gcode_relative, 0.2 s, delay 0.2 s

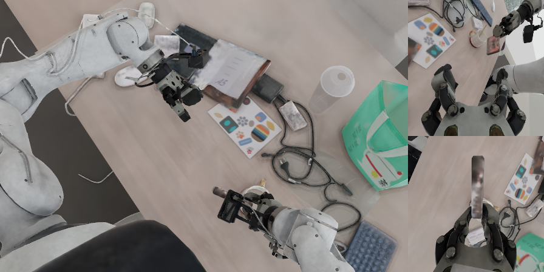R 345 12 152, -9 51 -86, 87 46 18, 21. L 378 292 205, 13 -87 -47, -60 -44 66, 94. Camera 200 10 1035, 18 24 -95, 79 -61 0

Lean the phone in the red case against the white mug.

T1 G91 G1 X-10.6 Y-11.8 Z-11.2 A-1.4 B6.1 C-5.1 S0.0
T2 G91 G1 X-0.3 Y0.2 Z-0.6 A0.0 B0.0 C0.0 S94.8
